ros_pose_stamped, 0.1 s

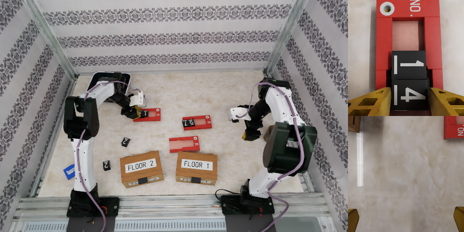R 279 -307 134, -2 32 -95, 100 6 0, 88. L 439 157 33, 0 -51 -86, -100 -1 0, 33. Camera -167 -41 893, 56 2 -83, -1 -100 -3
right_pose: {position: {x: 0.2786, y: -0.3072, z: 0.1343}, orientation: {x: -0.677, y: -0.718, z: -0.113, w: 0.117}}
right_gripper: {position: 0.0878}
left_pose: {position: {x: 0.4395, y: 0.1566, z: 0.0327}, orientation: {x: 0.684, y: -0.679, z: 0.188, w: 0.188}}
left_gripper: {position: 0.0334}

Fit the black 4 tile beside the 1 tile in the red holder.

right_pose: {position: {x: 0.2785, y: -0.3070, z: 0.1344}, orientation: {x: -0.677, y: -0.718, z: -0.113, w: 0.117}}
left_pose: {position: {x: 0.4398, y: 0.1576, z: 0.0311}, orientation: {x: 0.685, y: -0.679, z: 0.187, w: 0.188}}
left_gripper: {position: 0.0268}
